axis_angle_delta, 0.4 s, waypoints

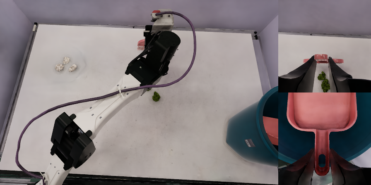R 173 -415 283, 30 -28 -91, -20 -95 23, 25. L 568 -38 217, 97 5 -22, 6 -100 0, 21. Camera 147 2 763, 34 1 -94, 4 -100 1

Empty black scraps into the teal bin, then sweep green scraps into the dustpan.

right position: 0.2 0.0 0.1; rotation: 0.07 -1.00 0.06 0.9; gripper: 0.0
left gripper: 0.0
